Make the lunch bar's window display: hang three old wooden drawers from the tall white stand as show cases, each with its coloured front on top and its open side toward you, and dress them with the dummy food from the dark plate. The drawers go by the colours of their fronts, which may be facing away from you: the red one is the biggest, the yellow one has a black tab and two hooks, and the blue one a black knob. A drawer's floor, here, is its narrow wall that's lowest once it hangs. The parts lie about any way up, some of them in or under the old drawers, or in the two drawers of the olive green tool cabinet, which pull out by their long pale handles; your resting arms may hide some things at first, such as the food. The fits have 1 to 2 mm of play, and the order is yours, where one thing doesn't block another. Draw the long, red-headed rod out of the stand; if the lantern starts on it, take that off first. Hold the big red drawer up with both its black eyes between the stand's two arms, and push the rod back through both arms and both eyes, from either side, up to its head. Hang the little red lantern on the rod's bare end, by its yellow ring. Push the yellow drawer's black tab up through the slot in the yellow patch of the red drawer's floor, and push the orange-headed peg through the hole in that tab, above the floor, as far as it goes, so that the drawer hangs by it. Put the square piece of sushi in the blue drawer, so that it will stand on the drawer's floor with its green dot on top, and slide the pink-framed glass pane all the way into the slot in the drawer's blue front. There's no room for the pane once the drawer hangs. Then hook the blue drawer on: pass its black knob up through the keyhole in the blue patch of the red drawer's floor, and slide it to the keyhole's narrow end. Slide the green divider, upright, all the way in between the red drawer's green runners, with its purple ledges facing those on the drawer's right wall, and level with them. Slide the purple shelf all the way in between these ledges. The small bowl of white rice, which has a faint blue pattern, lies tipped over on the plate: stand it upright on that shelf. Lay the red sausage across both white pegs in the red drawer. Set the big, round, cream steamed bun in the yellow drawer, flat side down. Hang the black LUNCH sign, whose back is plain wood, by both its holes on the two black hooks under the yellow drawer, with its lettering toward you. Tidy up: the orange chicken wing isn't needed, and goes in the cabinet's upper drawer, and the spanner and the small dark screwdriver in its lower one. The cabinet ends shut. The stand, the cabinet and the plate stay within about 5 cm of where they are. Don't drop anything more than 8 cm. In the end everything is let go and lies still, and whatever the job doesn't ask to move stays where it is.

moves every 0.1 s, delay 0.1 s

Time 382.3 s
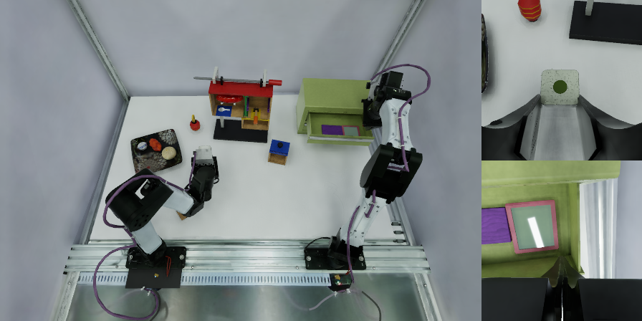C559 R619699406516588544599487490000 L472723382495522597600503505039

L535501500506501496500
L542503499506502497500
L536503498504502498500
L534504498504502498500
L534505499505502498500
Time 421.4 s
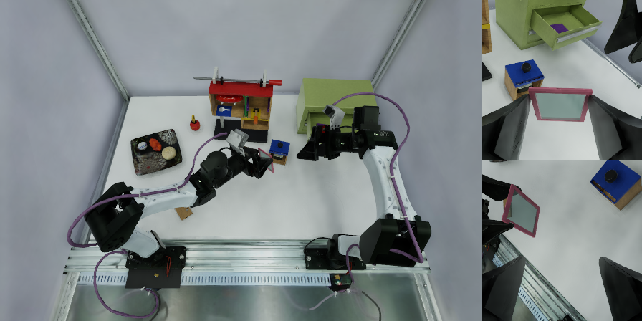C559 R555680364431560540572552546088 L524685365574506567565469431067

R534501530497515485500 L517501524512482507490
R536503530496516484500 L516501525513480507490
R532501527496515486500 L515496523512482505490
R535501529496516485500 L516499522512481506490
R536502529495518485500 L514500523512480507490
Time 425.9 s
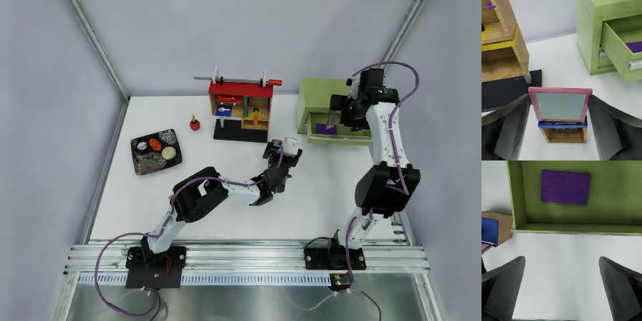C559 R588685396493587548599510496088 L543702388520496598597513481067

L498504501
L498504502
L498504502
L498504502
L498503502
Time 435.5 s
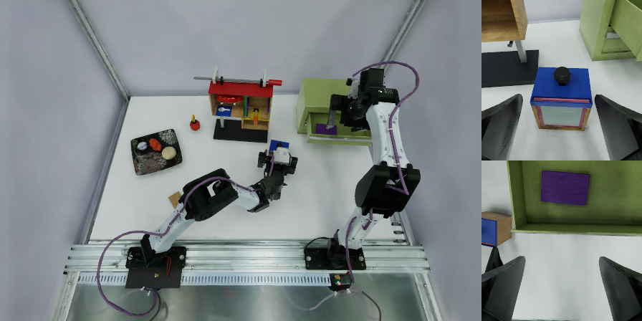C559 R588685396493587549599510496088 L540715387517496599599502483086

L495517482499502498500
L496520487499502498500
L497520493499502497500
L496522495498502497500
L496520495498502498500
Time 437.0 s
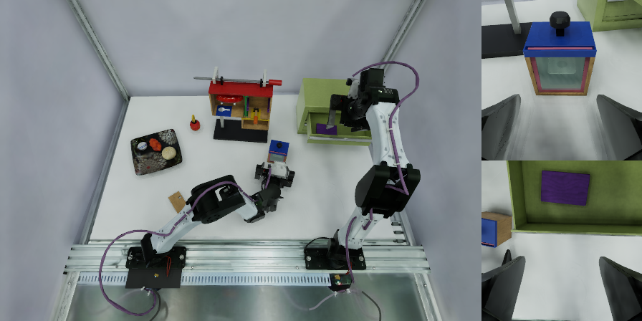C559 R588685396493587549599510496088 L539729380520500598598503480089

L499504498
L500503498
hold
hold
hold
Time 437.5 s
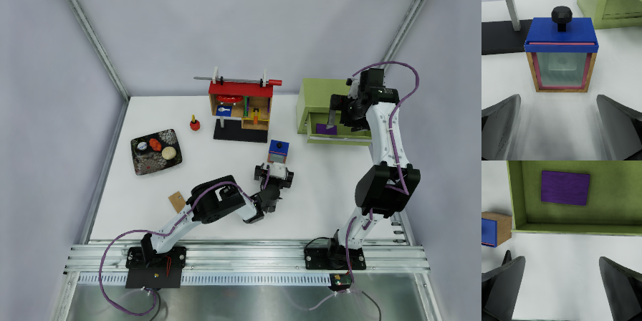C559 R588685396493587549599510496088 L538730380520500598598502480089

hold
hold
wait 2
L501501509500500501500
L502502517500501502500
L504501526
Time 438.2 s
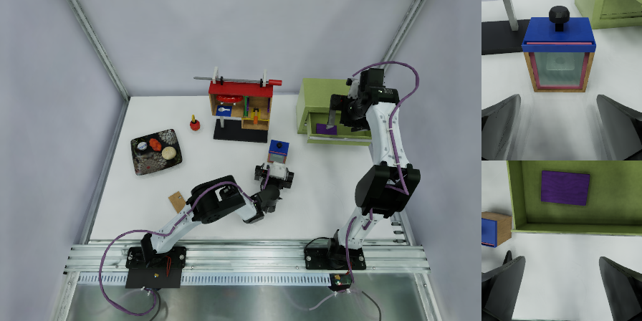C559 R588685396493587549599510496088 L539730380522500598598502478089

L507498532
L506494534
L505493530
L504495522501499501500
L504496518
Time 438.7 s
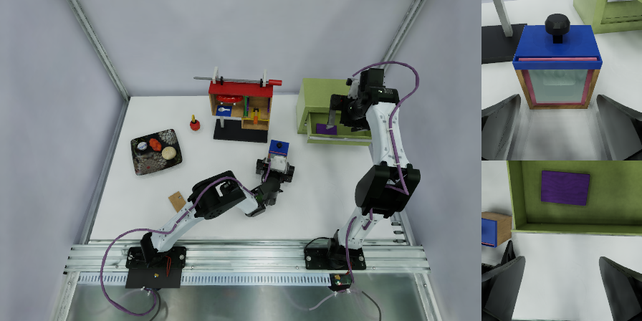C559 R588685396493587549599510496088 L541731387523500597597501477089

L502496515
L500495515
L499494513
L499494512
L499494511
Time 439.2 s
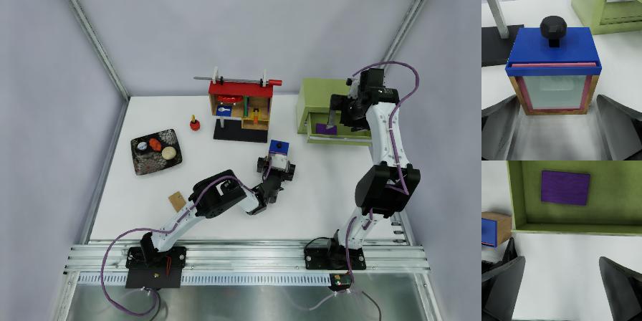C559 R588685396493587549599510496088 L542731389524500597597501476089

L499494511
L499494510500498501460
L499497506500498501460
L499500502500499501460
L499500500500499500460
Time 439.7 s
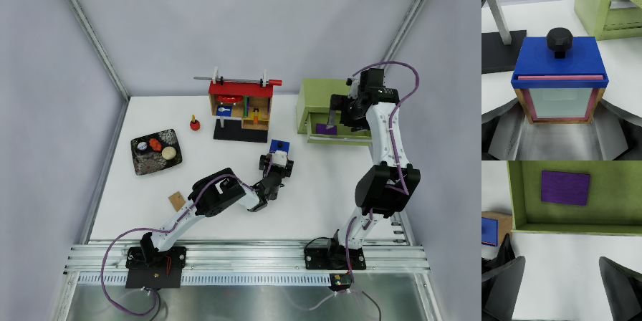C559 R588685396493587549599510496088 L542730392522500597597502478074

L499500500500499500460
L499500500500499500460
L499498500
L499495500
L499490500
L499485500
L499480500
L499476500
L499476499
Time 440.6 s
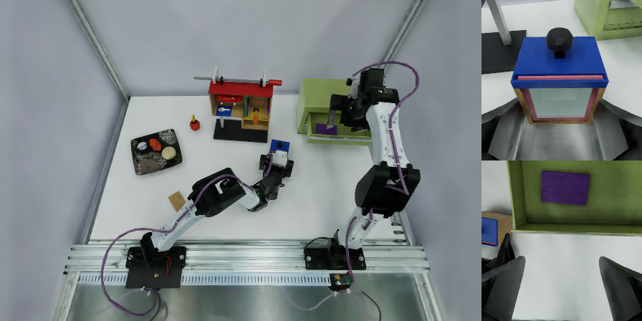C559 R588685396493587549599510496088 L542730392522501597597502478074

L499477499
L499478500
L499478500501500497490
L500478500502500497490
L499479500502500497490
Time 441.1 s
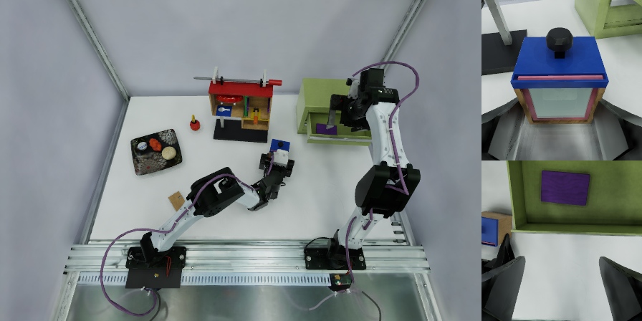C559 R588685396493587549599510496088 L542729392522503597597505478074

L499481500502500496490
L499486499502500496490
L499493499501500497490
hold
hold
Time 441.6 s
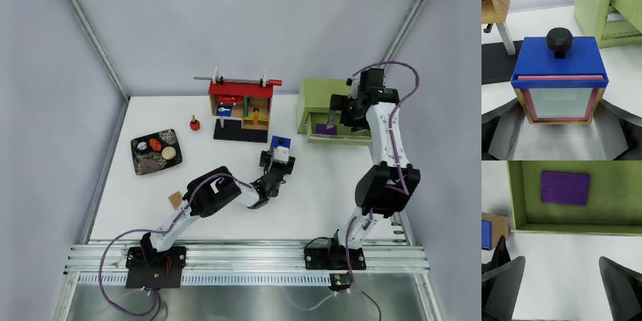C559 R588685396493587549599510496088 L542724392522501597597504478074

hold
hold
hold
hold
L500502500
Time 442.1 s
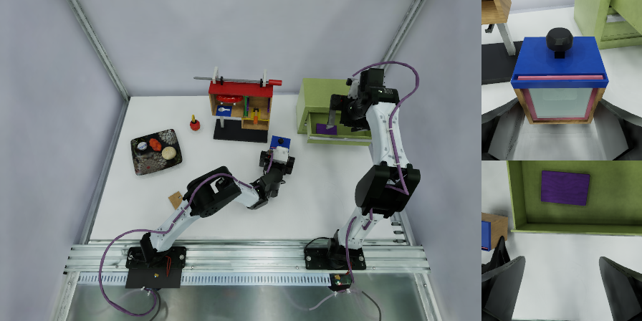C559 R588685396493587549599510496088 L542723392522500597597502478074

L500503500
L500503500
L500503500
L492499499500498500490
L484496498501497499490
L471491496501496499490
L462481495502495498490
L458469496503494496490
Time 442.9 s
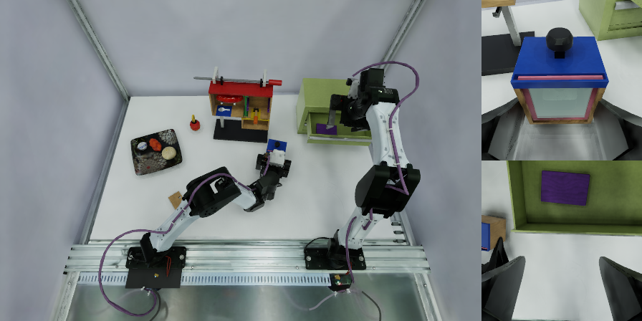C559 R588685396493587549599510496088 L537727389522503598598505478074

L457463499505495494490
L457466500505495494490
L456474501504496496490
L456480504503497498490
L456482508
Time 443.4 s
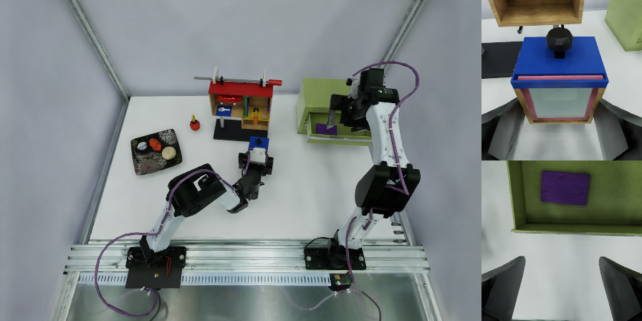C559 R588685396493587549599510496088 L519719388515500599599502485074

L458483510
L461485513502501500490
L464487515502503500490
L467490516502503500490
L480492511502504501490
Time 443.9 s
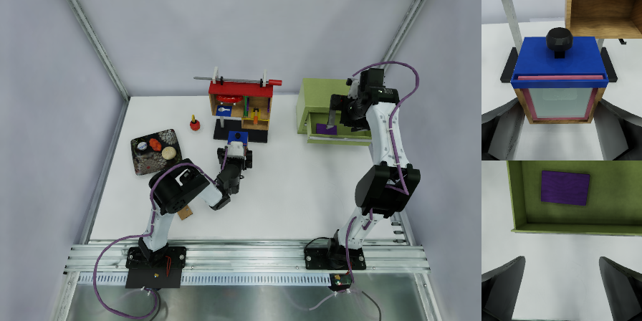C559 R588685396493587549599510496088 L499715393509499600600501491074

L482493515502504501490
L482492518502505501490
L483492518501505501490
L482491526501503501490
L490491529501503501490
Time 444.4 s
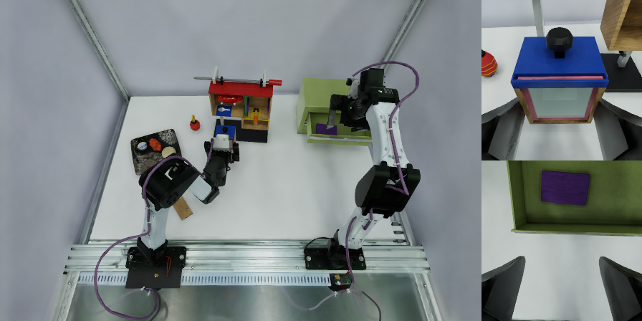C559 R588685396493587549599510496088 L487715400507499600600501493074

L500494524501505502490
L505493527501504502490
L508496525500505502490
L509501525499504503490
L507506521498504503490
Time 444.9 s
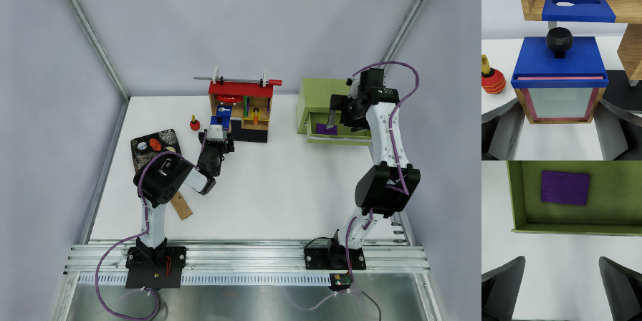C559 R588685396493587549599510496088 L483710409507497600600499493074

L507509519498503503490
L508509517498503503490
L508508516499503503490
L508508516499503503490
L507508514499502503490
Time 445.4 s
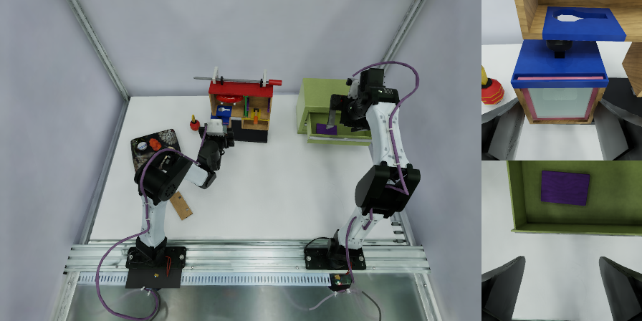C559 R588685396493587549599510496088 L483710414507497600600499493074

L507507514499502503490
L507507513499502503490
L506507511499502503490
L506507510499502503490
L506507508499502503490
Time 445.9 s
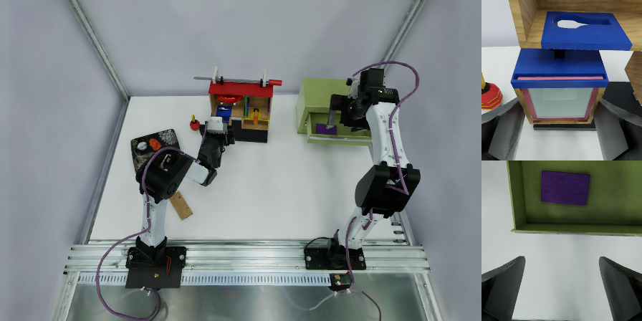C559 R588685396493587549599510496088 L483710416507496600600499493074

L507507508499503503490
L507507507499503503490
L507507507499503503490
L505507506499502503490
L503506503
L501503501
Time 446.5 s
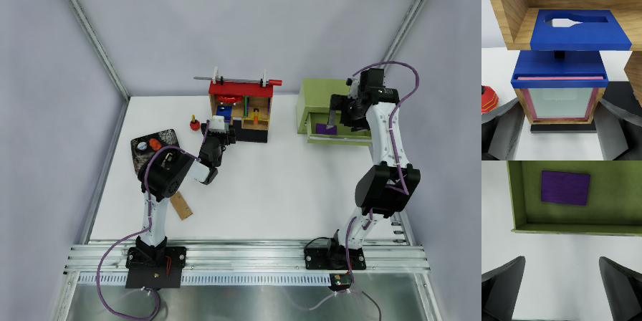C559 R588685396493587549599510496088 L485711418509497600600501491074

hold
hold
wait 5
L500499500499500499490
L500497500
L500496500
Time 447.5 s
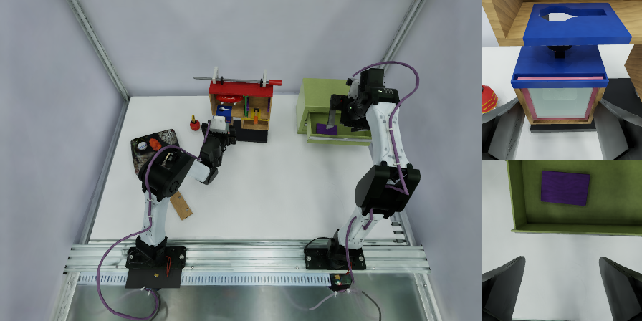C559 R588685396493587549599510496088 L485712418510498600600502490074

L500493500498500499490
L500489500
L500486500
L500481499
L501476499502500497490
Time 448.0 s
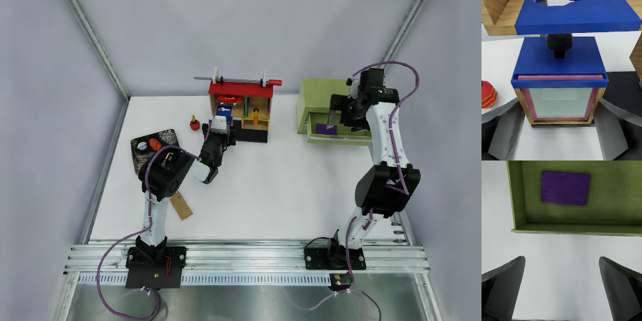C559 R588685396493587549599510496088 L485715418509503600599504490074

L501472499503500496490
L501470499504500496490
L501470499504500496490
L501471499504500496490
L501471499503500496490
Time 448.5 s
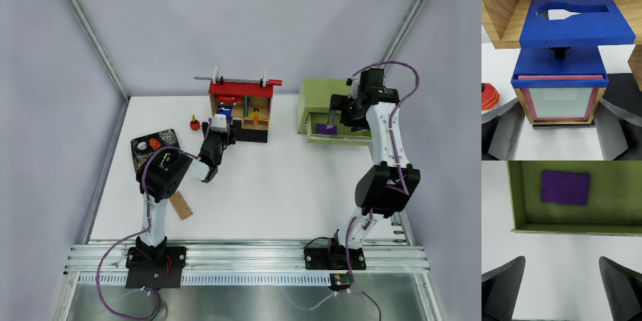C559 R588685396493587549599510496088 L485713418509503600599504490074

L500472499503500496490
L500472499504500496490
L500475499504500496490
L501478499503500496490
L500479499503500496490
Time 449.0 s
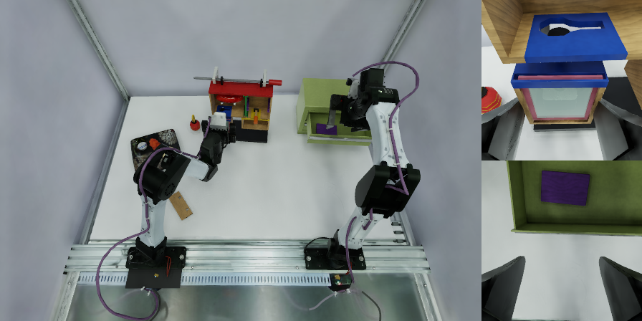C559 R588685396493587549599510496088 L485710418509503600599504490074

L500479499503500496490
L500478499504500496490
L500478499504500496490
L500479499504500496490
L501484499503500497490
